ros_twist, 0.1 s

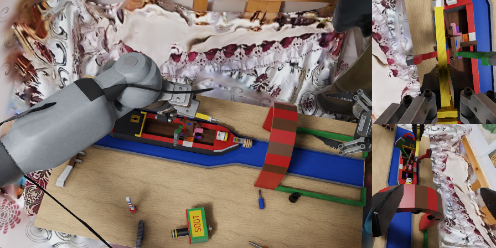R 491 -211 471, 47 73 -50, 86 -25 43, 86. L 571 87 318, 27 -22 -94, -92 23 -32, 10. Camera 106 59 1290, 40 1 -92, 3 -100 0

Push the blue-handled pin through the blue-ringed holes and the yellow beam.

right_twist: {linear: {x: 0.000, y: 0.000, z: 0.000}, angular: {x: 0.00, y: 0.00, z: 0.00}}
right_gripper: {position: 0.087}
left_twist: {linear: {x: -0.012, y: 0.001, z: -0.030}, angular: {x: 0.00, y: 0.00, z: 0.00}}
left_gripper: {position: 0.000}
